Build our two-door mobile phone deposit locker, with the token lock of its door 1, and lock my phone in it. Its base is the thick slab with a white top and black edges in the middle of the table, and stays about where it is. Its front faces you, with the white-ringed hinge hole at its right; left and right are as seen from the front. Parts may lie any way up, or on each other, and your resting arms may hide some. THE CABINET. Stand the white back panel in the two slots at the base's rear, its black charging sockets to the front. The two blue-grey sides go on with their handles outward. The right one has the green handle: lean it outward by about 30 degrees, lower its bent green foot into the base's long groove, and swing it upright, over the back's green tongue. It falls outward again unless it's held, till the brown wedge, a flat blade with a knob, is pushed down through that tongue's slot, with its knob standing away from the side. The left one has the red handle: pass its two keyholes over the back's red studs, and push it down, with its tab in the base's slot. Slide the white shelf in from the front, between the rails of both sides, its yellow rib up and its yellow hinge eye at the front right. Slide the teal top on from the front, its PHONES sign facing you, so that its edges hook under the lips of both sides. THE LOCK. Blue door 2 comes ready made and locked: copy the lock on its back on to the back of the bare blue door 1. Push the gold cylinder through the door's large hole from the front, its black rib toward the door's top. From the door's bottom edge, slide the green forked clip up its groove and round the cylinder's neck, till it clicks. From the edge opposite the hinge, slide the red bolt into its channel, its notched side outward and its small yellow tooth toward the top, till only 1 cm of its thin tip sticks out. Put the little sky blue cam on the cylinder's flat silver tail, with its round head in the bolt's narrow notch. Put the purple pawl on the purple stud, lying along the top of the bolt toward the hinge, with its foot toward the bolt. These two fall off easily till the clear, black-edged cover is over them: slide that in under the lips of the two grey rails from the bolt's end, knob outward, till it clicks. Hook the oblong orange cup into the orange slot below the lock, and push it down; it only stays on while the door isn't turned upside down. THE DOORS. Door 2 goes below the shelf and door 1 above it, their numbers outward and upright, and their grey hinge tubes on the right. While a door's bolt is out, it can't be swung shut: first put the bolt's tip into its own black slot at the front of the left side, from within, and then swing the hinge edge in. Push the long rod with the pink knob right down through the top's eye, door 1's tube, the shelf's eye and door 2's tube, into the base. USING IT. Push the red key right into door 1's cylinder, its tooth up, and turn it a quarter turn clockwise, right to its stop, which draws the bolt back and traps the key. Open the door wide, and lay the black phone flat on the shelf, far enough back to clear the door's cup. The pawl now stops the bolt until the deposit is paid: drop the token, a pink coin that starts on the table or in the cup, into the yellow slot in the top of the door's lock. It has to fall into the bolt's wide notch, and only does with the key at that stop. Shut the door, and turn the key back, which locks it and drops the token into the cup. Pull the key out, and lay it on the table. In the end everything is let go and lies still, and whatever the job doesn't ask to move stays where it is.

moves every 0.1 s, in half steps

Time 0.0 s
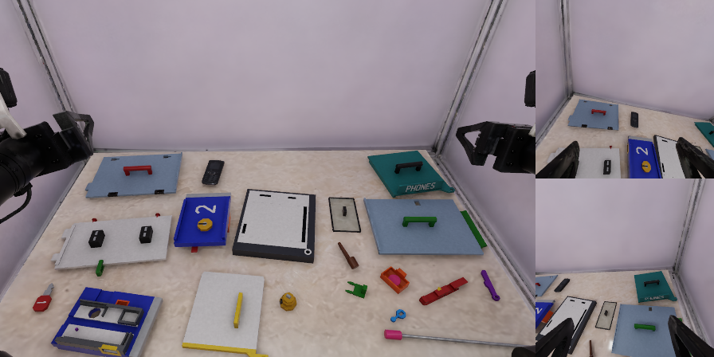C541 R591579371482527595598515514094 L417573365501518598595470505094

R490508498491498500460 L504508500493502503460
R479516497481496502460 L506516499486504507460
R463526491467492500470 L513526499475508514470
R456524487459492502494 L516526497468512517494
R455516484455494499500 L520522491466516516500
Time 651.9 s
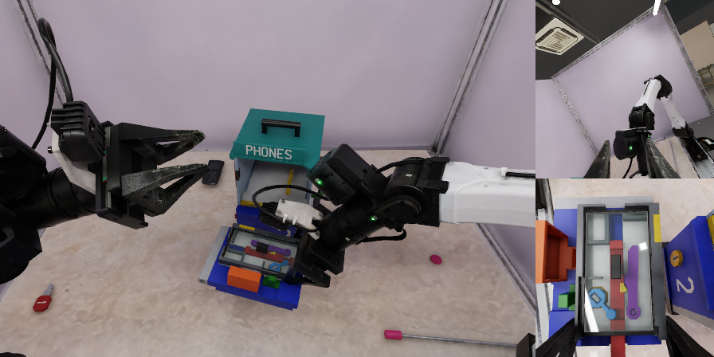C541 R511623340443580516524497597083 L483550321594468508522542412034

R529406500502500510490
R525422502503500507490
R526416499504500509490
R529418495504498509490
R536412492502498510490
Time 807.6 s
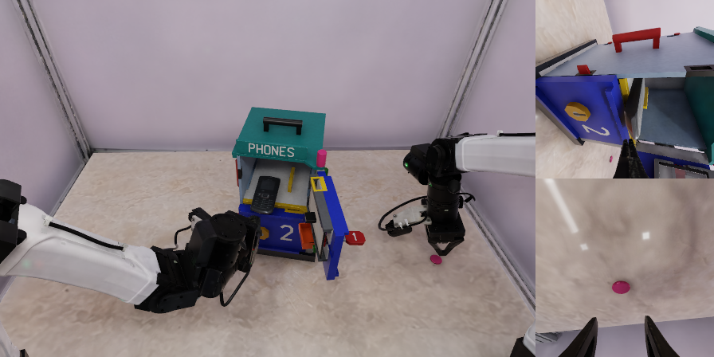C541 R596653372525597498514498599045 L493629368536528589517404524000

L520494542502502495500
L524484546503502492500
L524482551506504493500
L523486549505504496500
L523488549505504496500
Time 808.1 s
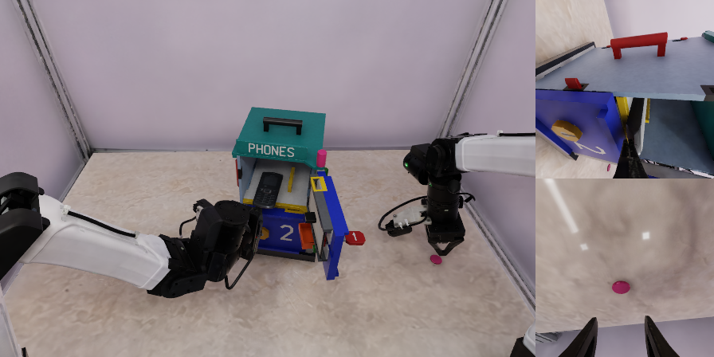C541 R596653372525597498514498599045 L494630376536529589516404525000

L523486549505504496500
L525484548505504497500
L521486536505504497500
L521488535505504497500
L517490532
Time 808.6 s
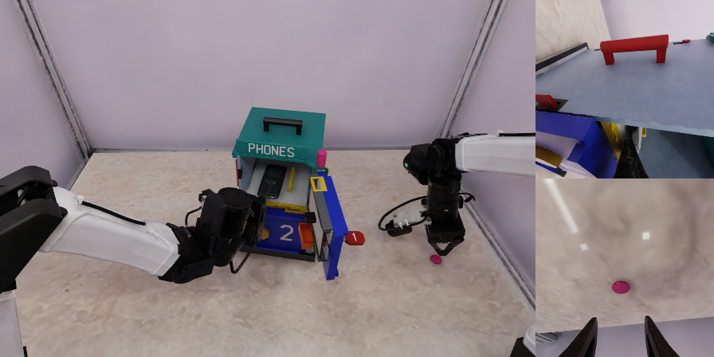C541 R596653372525597498514498599045 L495629382536528589514404524000

L518490534
L515490528
L516490525
L516490524
L515490526
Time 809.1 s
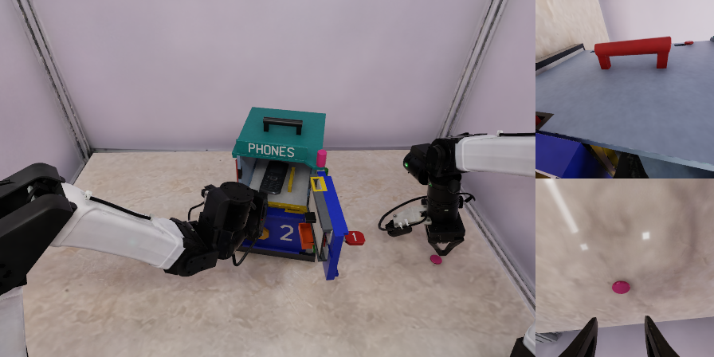C541 R596653372525597498514498599045 L496629386537528589514404524000

L514490529
L514492525
L513492518
L512494512
L511496510
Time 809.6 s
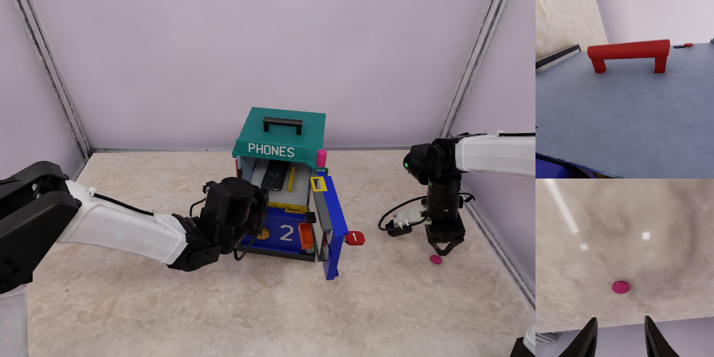C541 R596653372525597498514498599045 L497629388537527589513404524000

L510496511
L510496511
L509496509
L505496506
L504496503
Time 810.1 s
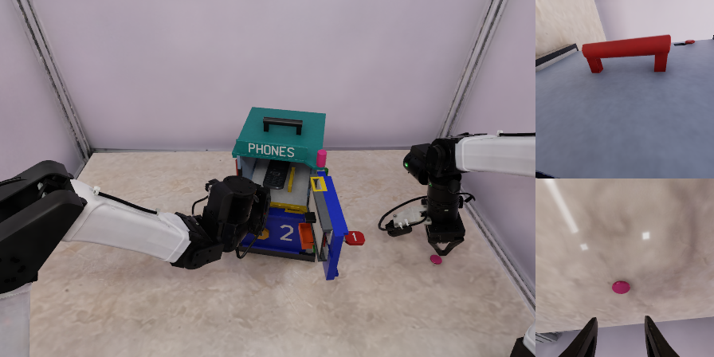C541 R596653372525597498514498599045 L498629389537527589515404523000

L501496502
L501494502
L501494502
L500496500
hold
hold
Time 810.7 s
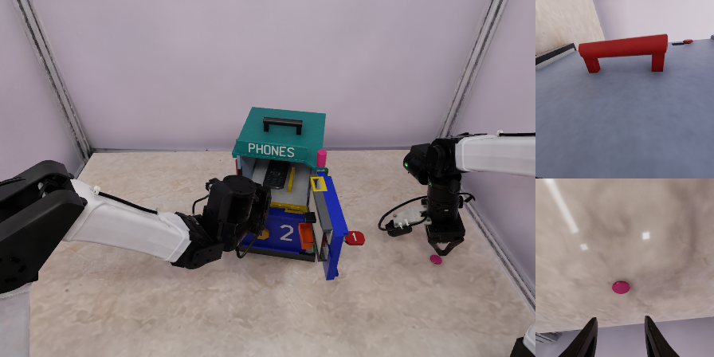C541 R596653372525597498514498599045 L498628389537526589514404522000

hold
hold
hold
R502512499499500498493 L498502472
R504522500498498496493 L496502444
R506534499499498494495 L491504416
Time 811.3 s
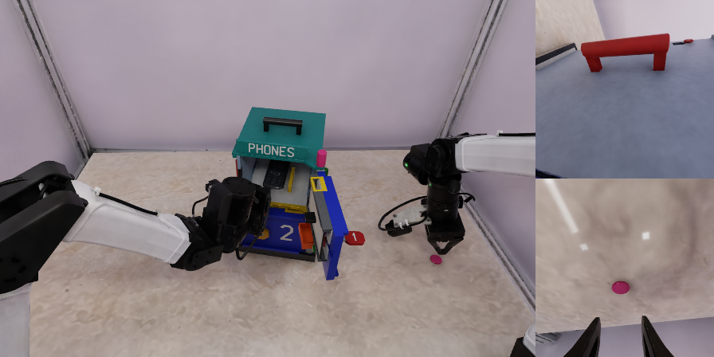C541 R596653372525597498514498599039 L498629388538526589514404522000

R510544498498500492500 L484502395
R510540498498500492500 L483492413
R510536502500500491500 L479492417500496500500
R511532504503500492500 L473492420499494498500
R510528502503500492500 L471492429499494498500
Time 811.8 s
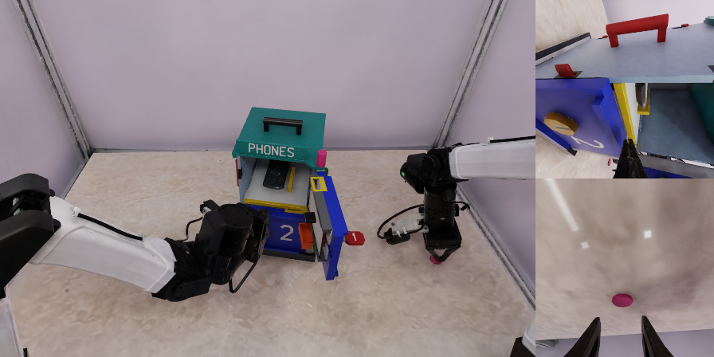C541 R596659371527596496514500599039 L497630372539527588517404522000

R509522500501500493500 L479488428502498508500
R508514503501500493500 L484486437505500520500
R506510504502500495500 L487492449508502536500
R505510502 L492498455512506550500
R505508502 L495500467514508558500
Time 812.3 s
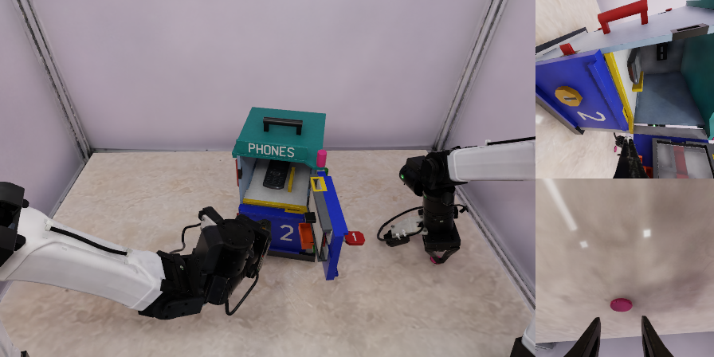C541 R597660371528596497514499599039 L498627363540527587527405517000

R506508499 L499496474515510561500
R504506498 L505484473517512560500
R501504497 L510478473518514558500
L509478472518514558500
L507478472519514560500
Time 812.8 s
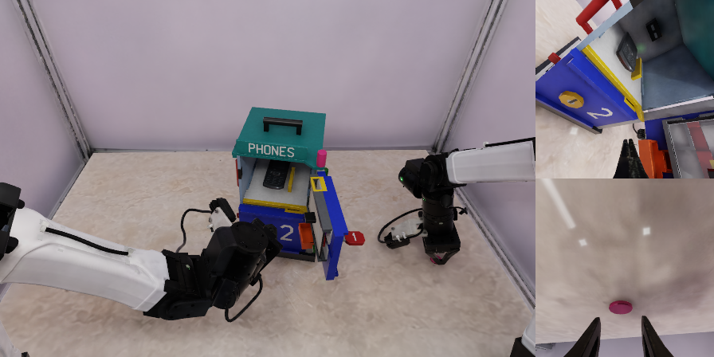C541 R597661371529596497514498599039 L501626360539532586556418505000

L507478472519516560500
L507478472519516560500
L507480472519516560500
L505480473519516560500
L505480473519516560500
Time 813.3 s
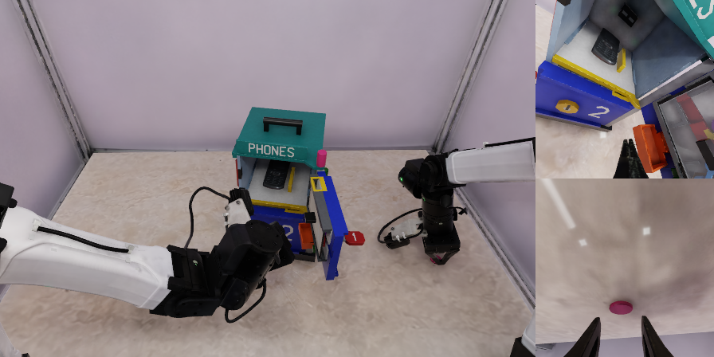C541 R597661371529596497514498599039 L504623357539535585578438489000

L503484474517514556500
L498488477516512548500
L499490478514510544500
L497494479513510542500
L498490481513508538500
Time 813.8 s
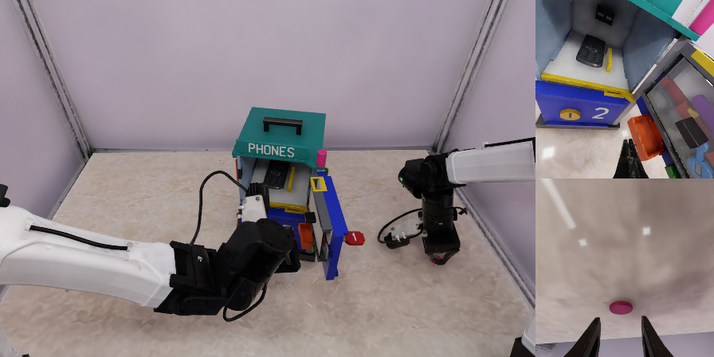C541 R597661371529596497514498599039 L507621355539537584588459477000

L500492480512508534500
L498496481511506532500
L495498485507504525500
L494500487505502520500
L490502489502500514500
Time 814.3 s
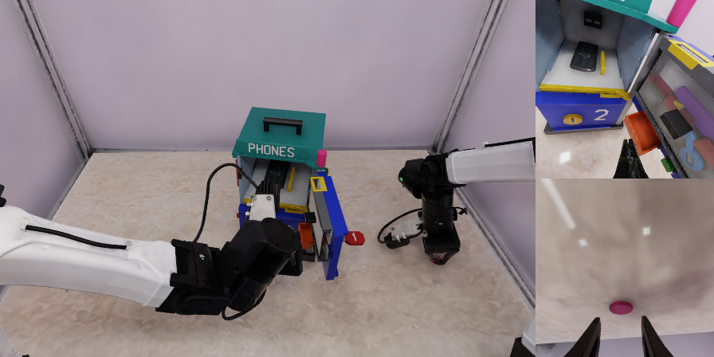C541 R597661371529596497514498599039 L508619354539537584591470471000

L491502491503498512500
L493500490502498510500
L493500490502498508500
L494500492501498506500
L495500494
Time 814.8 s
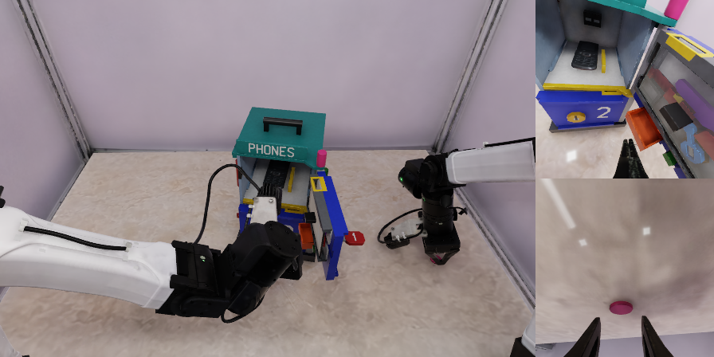C541 R597661371529596497514498599039 L507620353537539584592474471000

L495498498
L496494500
L498494501
L500494500
L502492499
L500492500
L500494500
L500494500
L500494500
L500494500
R502504499 L500496500
R503510501 L500496500
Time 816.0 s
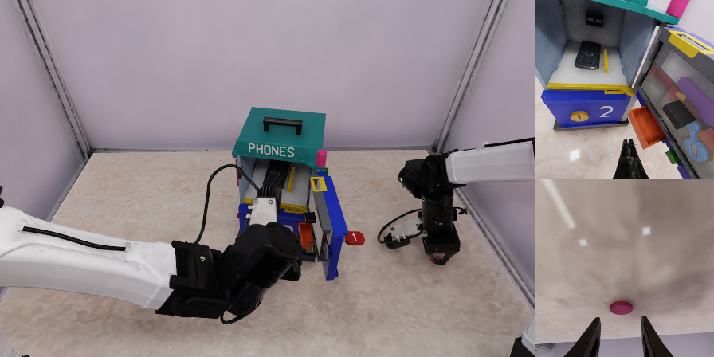C541 R597661371530595497514499599039 L506620352536539585593476472000

R503510501
R503514505
R503518507
R503518507
R503514505
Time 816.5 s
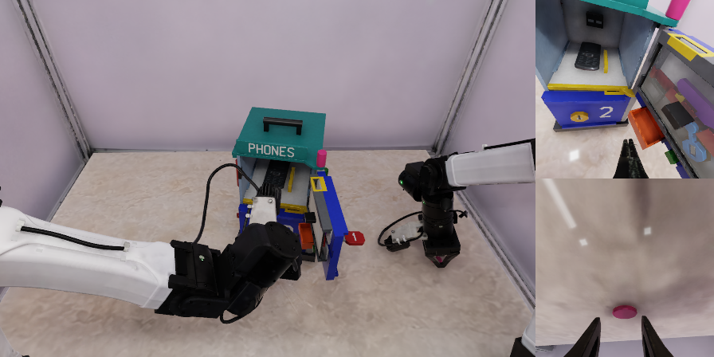C541 R598663370530595497514499599039 L506619352536539585593476472000

R502512508
R502510508
R502510508
R503510505
R503508505
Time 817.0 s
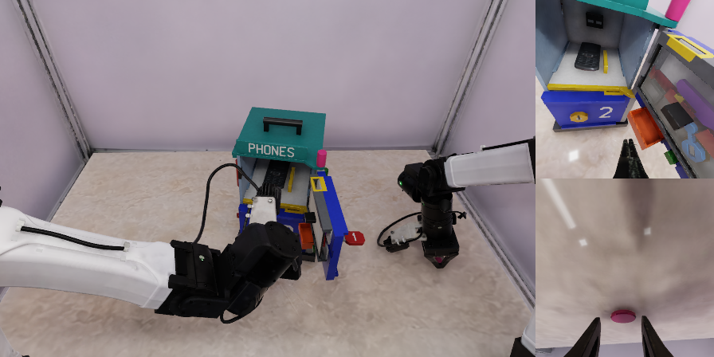C541 R597664371530596497514499599039 L506619352536538585593475472000

R500504504
hold
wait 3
R502500499
R503500501
hold
